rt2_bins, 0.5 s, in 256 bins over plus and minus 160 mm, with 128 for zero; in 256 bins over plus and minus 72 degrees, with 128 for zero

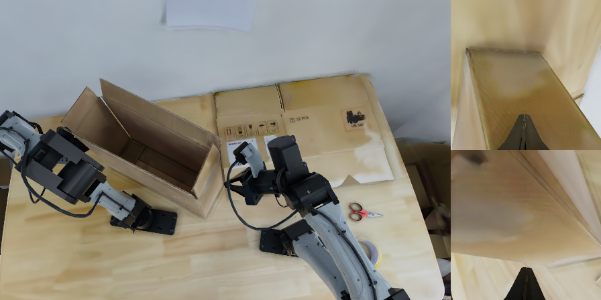R 98 -18 220, -4 83 -56, 75 -34 -57, 0. L 171 413 124, 37 -43 -82, 93 11 36, 0. Camera -99 -40 970, 36 6 -93, 16 -99 0

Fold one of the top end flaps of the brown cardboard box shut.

0 119 145 205 128 127 128 255 129 129 183 152 114 135 255
